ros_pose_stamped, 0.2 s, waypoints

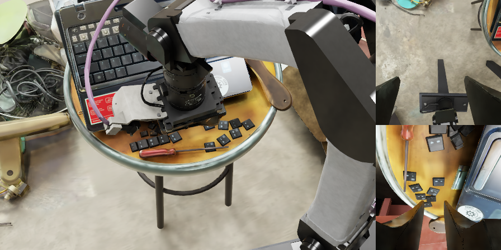R 260 -121 48, 4 -3 -100, 99 10 4, 26. L 277 280 317, 47 2 -88, 3 -100 0, 87. Camera -120 4 713, 48 -12 -87, -23 -97 0
right_pose: {position: {x: 0.2599, y: -0.1211, z: 0.0483}, orientation: {x: 0.670, y: 0.742, z: 0.001, w: 0.028}}
right_gripper: {position: 0.0256}
left_pose: {position: {x: 0.2767, y: 0.2799, z: 0.3173}, orientation: {x: -0.969, y: -0.015, z: -0.245, w: 0.005}}
left_gripper: {position: 0.0870}

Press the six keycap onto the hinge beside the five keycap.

right_pose: {position: {x: 0.2612, y: -0.1153, z: 0.0429}, orientation: {x: 0.661, y: 0.750, z: 0.020, w: 0.010}}
right_gripper: {position: 0.0243}
left_pose: {position: {x: 0.2767, y: 0.2799, z: 0.3174}, orientation: {x: -0.969, y: -0.015, z: -0.245, w: 0.005}}
